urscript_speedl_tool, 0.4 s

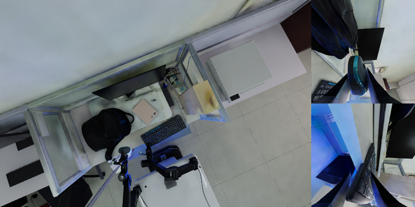R -77 1345 -291, -16 30 94, -1 -95 31, 48. L -272 1119 -299, -9 0 100, -1 -100 0, 36. Camera 1339, 0 100 9, 100 0 0

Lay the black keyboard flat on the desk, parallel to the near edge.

speedl(in_tool([0.000, 0.001, -0.002, 0.00, 0.00, 0.00]), a=5) # right
rq_move(110) # right
speedl(in_tool([0.000, 0.000, 0.000, 0.00, 0.00, 0.00]), a=5) # left
rq_move(210) # left
